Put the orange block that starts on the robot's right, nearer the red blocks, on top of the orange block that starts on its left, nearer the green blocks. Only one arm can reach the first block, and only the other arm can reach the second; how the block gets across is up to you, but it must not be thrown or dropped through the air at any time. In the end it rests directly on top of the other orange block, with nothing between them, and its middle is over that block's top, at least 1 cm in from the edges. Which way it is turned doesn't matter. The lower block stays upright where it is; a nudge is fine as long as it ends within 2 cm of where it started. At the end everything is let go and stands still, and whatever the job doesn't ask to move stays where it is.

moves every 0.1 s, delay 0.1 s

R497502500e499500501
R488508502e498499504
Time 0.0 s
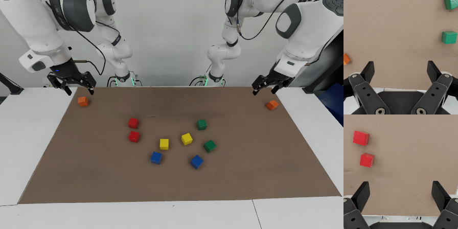C554 R405614353497600499400497492087e399565470 L608618364502600506400503492088e602565479

R474518504500498500500e495497509
R457530509500496499500e493496516
R442541515500495499500e491494524
R431550526499494499500e491492533
R426556539499493499500e492491542
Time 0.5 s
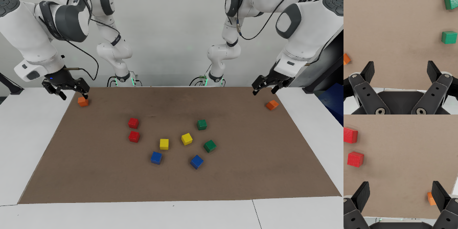C554 R390625354498600501401498490087e397564473 L608618364502600506400503492088e602565479

R425562552498492499500e496490548
R427566564498492499500e500491553
R432569574498492499500e505492554
R441570581498492499500e511494554
R451568585497492499500e515496552
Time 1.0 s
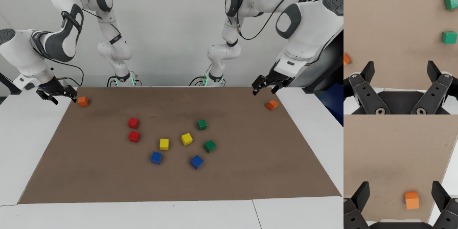C554 R359652374499600503402500481087e395562484 L608618364502600506400503492088e602565479

R462565585497492499500e519498549
R472559583497493500500e522499545
R482551576497494500500e524501540
R490541566497494500500e524502535
R496530552496495501500e522502529
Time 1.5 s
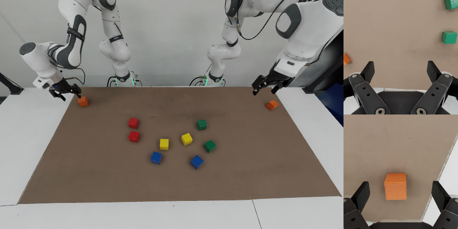C554 R344676403501600503403502474087e399561495 L608618364502600506400503492088e602565479

R500518535496496501500e518502523
R503507519496497501500e515502518
R504499508497498501500
R504496502497499501500
R503495500497499501500
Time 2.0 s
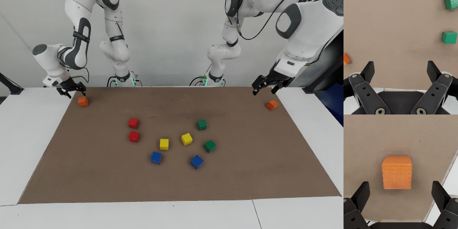C554 R343681412500600502404501472087e402562499 L608618364502600506400503492088e602565479

R503496501
R502496501
R503497502
R502497502
R502498501
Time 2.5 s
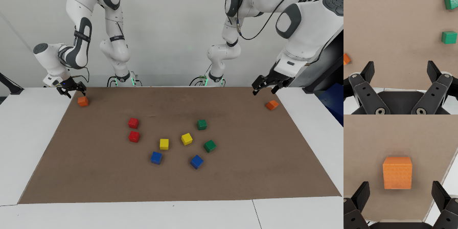C554 R344680412500600500404500471087e403562500 L608618364502600506400503492088e602565479

hold
hold
hold
R499502499
R499502499
R499502499
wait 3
R500510499
R500517500
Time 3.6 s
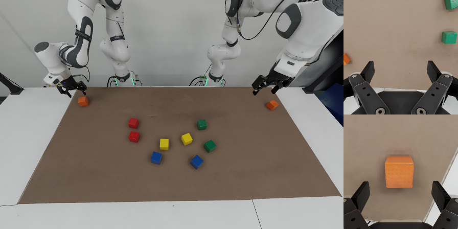C554 R344680412499600499404499471087e404562501 L608618364502600506400503492088e602565479

R501525500
R501528500
R501527499
R500523499
R500516498
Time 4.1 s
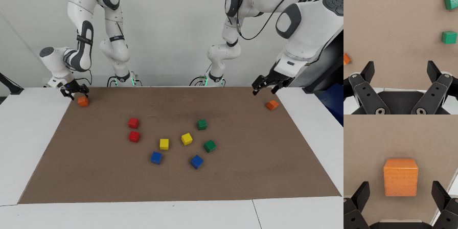C554 R345688413499600499404499471087e402562498 L608618364502600506400503492088e602565479

R500513498
R500511498
R500511498
R500512499
R501512499
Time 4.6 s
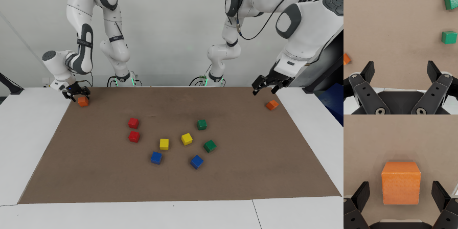C554 R345692413500600499404499471087e400561496 L608618364502600506400503492088e602565479

R501511499
R500508498
R500506498
R500504498
R500503498
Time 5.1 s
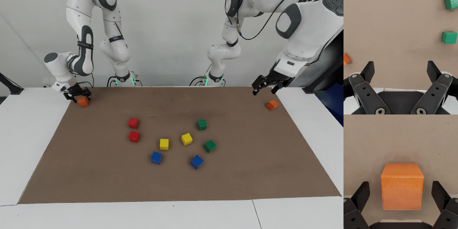C554 R345694413500600499404500471087e399561494 L608618364502600506400503492088e602565479

R500502498
R500502498
R500502498
R499502498
R499501498
R499500499
R498499498
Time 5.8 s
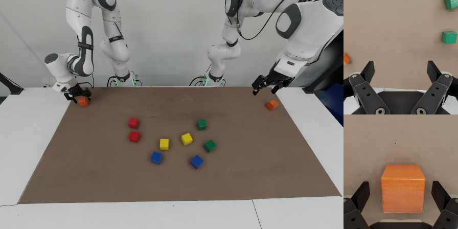C554 R345695413500600500404500471087e399561493 L608618364502600506400503492088e602565479

R498498498
R498498499
R499499500
hold
hold
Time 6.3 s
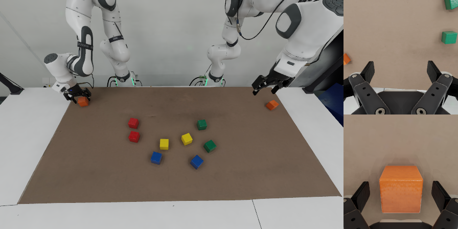C554 R345695412500600499404500471087e398561493 L608618364502600506400503492088e602565479

hold
R500500501501500500460
R500500501501500500460
R500500501501500500460
R500499501501499500460
R500499501501499500460
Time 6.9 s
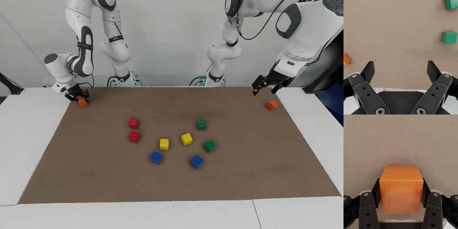C554 R345695412500600500404500472050e398561493 L608618364502600506400503492088e602565479

R500500501500499500460
R499500501500500500460
R499499500500500500460
R501486500
R502473500
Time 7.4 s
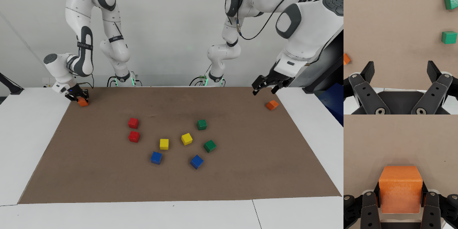C554 R345695412500600500404500471050e399561494 L608618364502600506400503492088e602565479

R512455500
R523440501
R532439502
R537443502496500501490
R531462503496500500490
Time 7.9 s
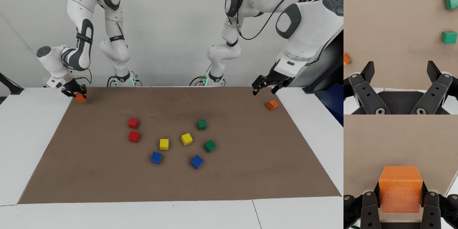C554 R349679412499600503404500471050e404562500 L608618364502600506400503492088e602565479

R523479503496500499490
R516492502496501498490
R513499501497501497490
R513501501497501497490
R513500501497501497490
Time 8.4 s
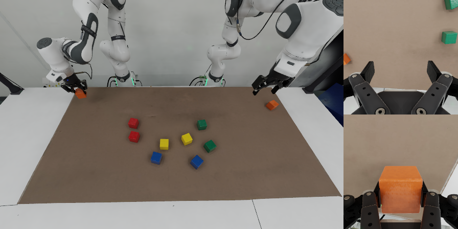C554 R352674412498600502404499471050e408563507 L608618364502600506400503492088e602565479

R511500501497500498490
R508498501
R505497501
R502497500
R499498500
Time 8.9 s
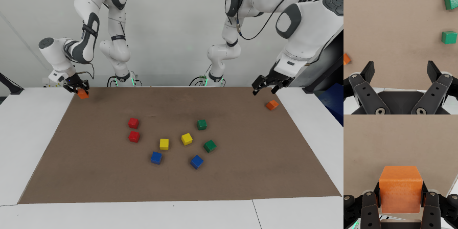C554 R355674413500600501404500471050e409564509 L608618364502600506400503492088e602565479

R498500499
R498501499
R498502499
R499501499
hold
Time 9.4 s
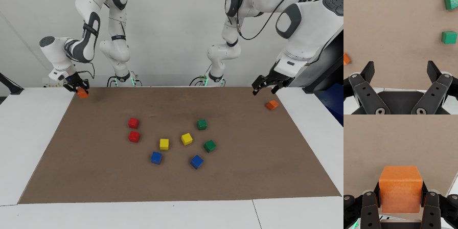C554 R355673413500600499404500472050e410564510 L608618364502600506400503492088e602565479

hold
hold
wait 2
R501501497e497499496
R506500491e494498494
R515499481500501499490e490497491
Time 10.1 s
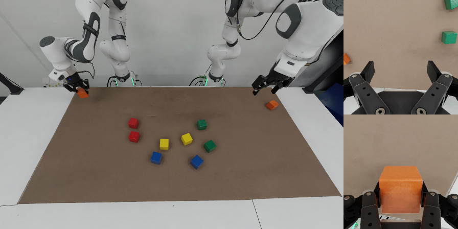C554 R356673412500600499404500470050e409564510 L608618364502600506400503492088e602565479

R526498469e485496487
R538497458501504499490e479494480
R551498449501505499490e475493473
R564499442501506499490e474493465
R576500440502506499490e475493458
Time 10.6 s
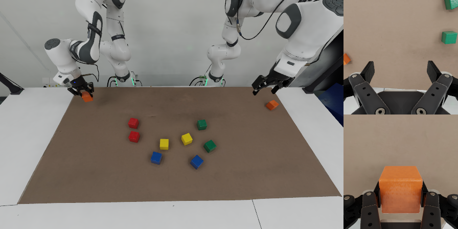C554 R371672400500600498404500471050e405563507 L608618364502600506400503492088e602565479

R588501440502506499490e479494452
R599502444502507499490e485496447
R610504450503507499490e492498443
R621506458503507500490e500501442
R630508468503507500490e509503441
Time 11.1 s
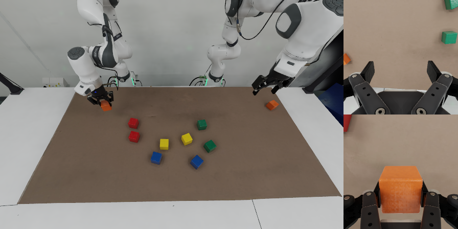C554 R411672382502600498403502475050e400562494 L608618364502600506400503492088e602565479

R636510480503508501490e519506444
R639512493502508501490e527508448
R639513507502508501490e534511453
R637514520502507501490e539513460
R632515530502507502490e542514466
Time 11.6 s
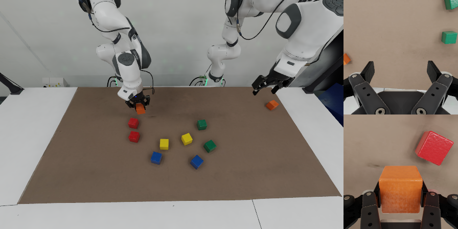C554 R465675384502600499402502481050e408564479 L608618364502600506400503492088e602565479

R623515538501507502490e545515473
R612515543501507503490e547516480
R599515546500506503490e545516487
R583514543500506503490e541515491
R565512536500505503490e534514494
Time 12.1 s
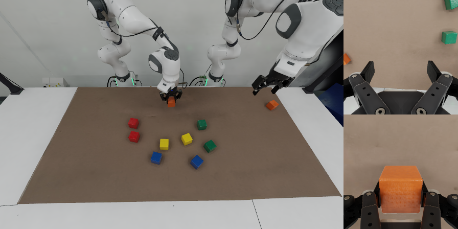C554 R508680405502600501401502485050e421568474 L608618364502600506400503492088e602565479

R547509526499505502490e527512495
R530506514499505502490e519509496
R515503502499504502490e512506496
R507501495499504502490
R503500492499504502490
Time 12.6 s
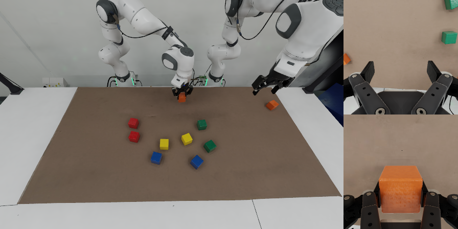C554 R521683414502600501401502487050e428570473 L608618364502600506400503492088e602565479

R502500493499503502490
R502501495499503502490
R502501496499503502490
R502501496500502502490
R501501497
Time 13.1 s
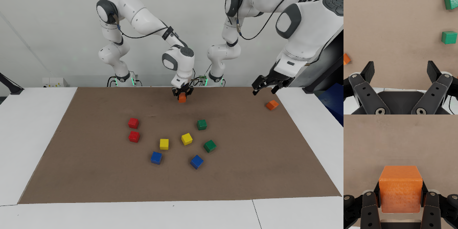C554 R521683413501600501401502490050e428570473 L608618364502600506400503492088e602565479

R500501497
R499500498
hold
hold
hold
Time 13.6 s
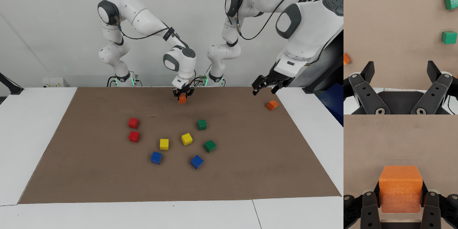C554 R521683412500600500401500490050e430571472 L608618364502600506400503492088e602565479

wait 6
R499509501
R499517501
R499523501
R500522500
R502522499
R502521498
R502519498
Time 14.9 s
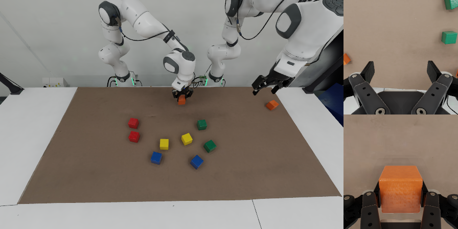C554 R520688412499600501401499490050e431572471 L608618364502600506400503492088e602565479

R502518498
R502517498
R502516498
R502516499
R502514499
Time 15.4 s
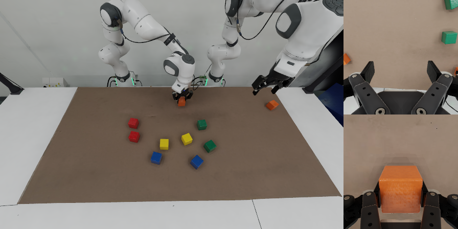C554 R521692412499600501401499490050e432573470 L608618364502600506400503492088e602565479

R502512499
R502509499
R502507499
R502507499
R502507499
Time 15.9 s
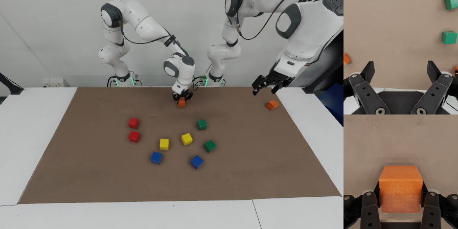C554 R521694412499600501401499490050e433574470 L608618364502600506400503492088e602565479

R501506499
R500505500
R500502500
hold
hold
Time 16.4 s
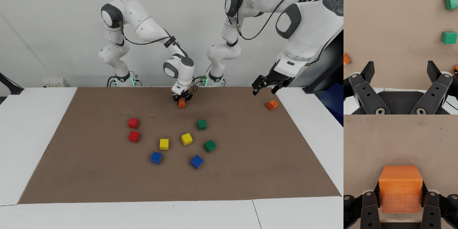C554 R521695412500600500401500490050e433574469 L608618364502600506400503492088e602565479

R500500500500500500538
R500499500500500500538
R500499500500500500538
R500499500500500500533
R500487500500500500518
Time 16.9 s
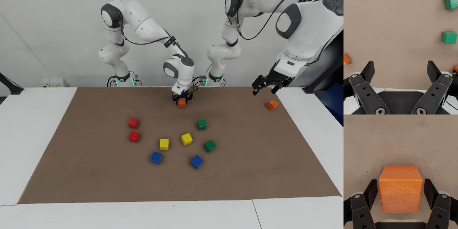C554 R521695412500600500401500490083e433573470 L608618364502600506400503492088e602565479

R500475500500500500505
R496454500
R490436501
R476427501
R464425501
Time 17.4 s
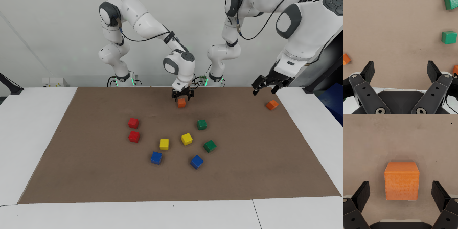C554 R521683411501600500400501490087e428571473 L608618364502600506400503492088e602565479

R451432500
R442440501
R436448502
R434451504
R434452505
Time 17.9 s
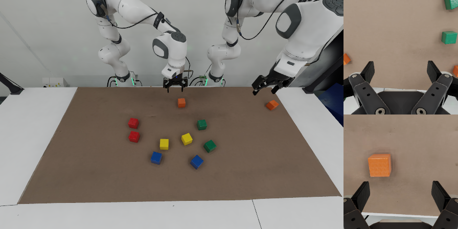C554 R503660409500600499400500492087e413564481 L608618364502600506400503492088e602565479

R435451506
R436451506
R436451507
R437452507
R439453507
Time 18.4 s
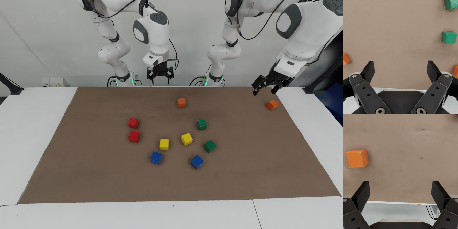C554 R482642407500600499400499492087e398562491 L608618364502600506400503492088e602565479

R447460507
R455466507
R470479508
R483490508
R491497508502497500500
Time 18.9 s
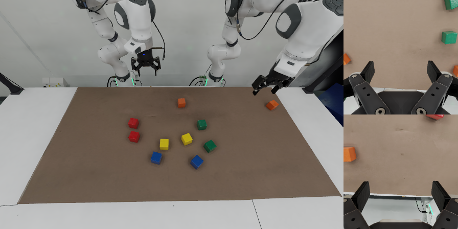C554 R468630407500600499400500492087e390562497 L608618364502600506400503492088e602565479

R494500507502497501500
R494500507502497501500
R495499506502497500500
R496498505
R497498504
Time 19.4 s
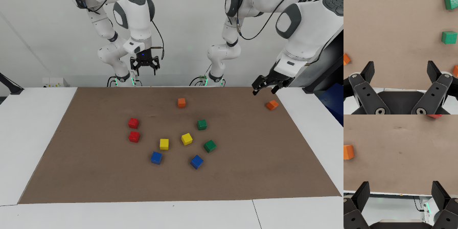C554 R467631408499600500400499490087e389562498 L608618364502600506400503492088e602565479

R498498504
R499498504
R500499503
R501500503
R502500502
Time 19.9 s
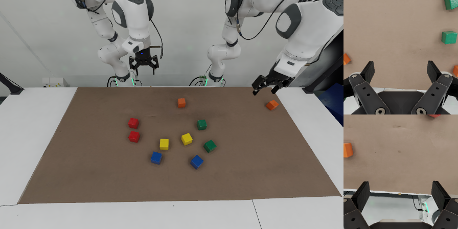C554 R465630409500600500401500490087e388562498 L608618364502600506400503492088e602565479

R502501501
R502500500
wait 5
R502500500
R502500500
R502500500 L493504499e499500501
L472516499e496499503
L442534499499500500500e492498506
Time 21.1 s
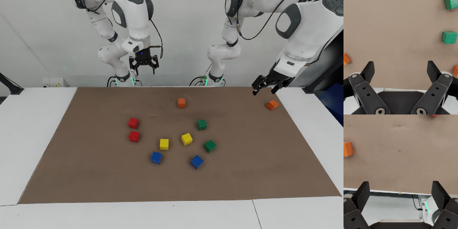C554 R466630409500600500401500489087e388562498 L607619364502600506400503492088e601565479

L408555505e487497511
L379573518497499500500e485496517
L408557521e489496517
L403562538e491495523
L400567557497498501500e494494529
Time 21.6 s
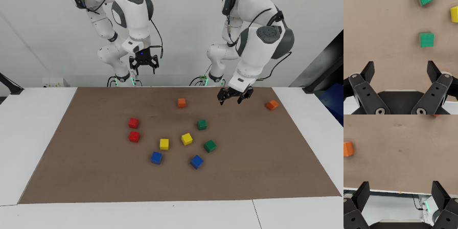C554 R466630409500600501401500489087e388562498 L569641366503600505400504493088e596564480

L428549550497497501500e498494528
L421557569497498502500e500494531
L424559582497497503500e503494533
L425565596496497503500e506494534
L450546577497497503500e508495529
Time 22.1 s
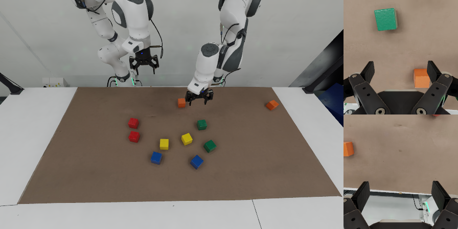C554 R466630409500600500401500489087e388562498 L534667389503600502400503492088e593564485

L463539574498498503500e511495526
L478529562498497503500e513496523
L486520549498497503500e513496520
L494510534499498503500e513497516
L501501518499498503500
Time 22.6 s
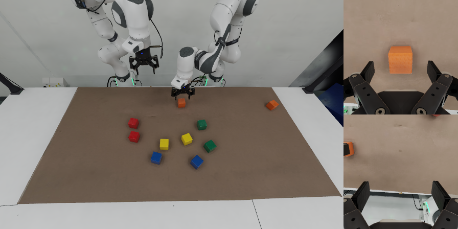C554 R466630409500600500401500490087e388562498 L520681412503600501400503492088e592563490

L505495508499498503500
L505493505499497503500
L503493506499498502500
L502494507
L501495507
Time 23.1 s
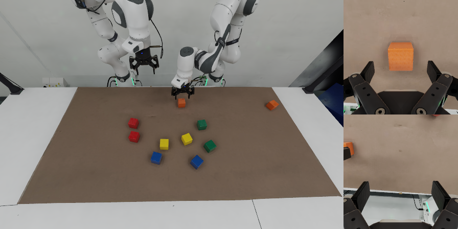C554 R466630409500600500401500490087e388562498 L521681412502600500400502491088e594563491

L501496505
L500498503
hold
hold
L499502499
